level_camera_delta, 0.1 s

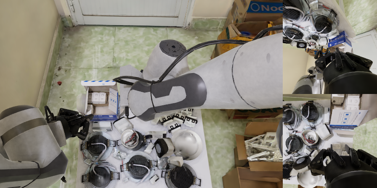R -8 803 393, -25 97 0, -4 -1 100, 55. L -169 737 323, 53 64 56, -73 0 69, 0. Camera 848, 0 87 49, 100 0 0

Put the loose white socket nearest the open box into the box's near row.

R506467496503500489495 L500500500500500500500
